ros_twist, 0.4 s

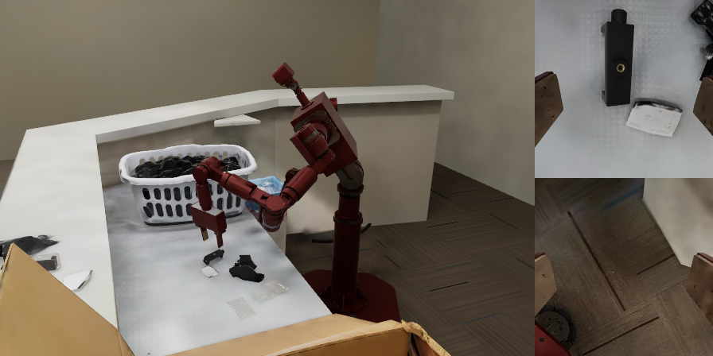R 416 -417 -266, 31 -1 -95, 0 -100 1, 74. L 523 599 99, -8 -14 -99, -84 54 0, 74. Base. Camera 85 2145 933, 14 -93 -34, -99 -15 0

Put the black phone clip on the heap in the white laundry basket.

right_twist: {linear: {x: -0.001, y: -0.001, z: 0.000}, angular: {x: 0.00, y: 0.00, z: 0.00}}
right_gripper: {position: 0.074}
left_twist: {linear: {x: 0.002, y: -0.002, z: 0.000}, angular: {x: 0.00, y: 0.00, z: 0.00}}
left_gripper: {position: 0.074}
cmd_vel: {linear: {x: 0.006, y: -0.007}, angular: {z: -0.024}}
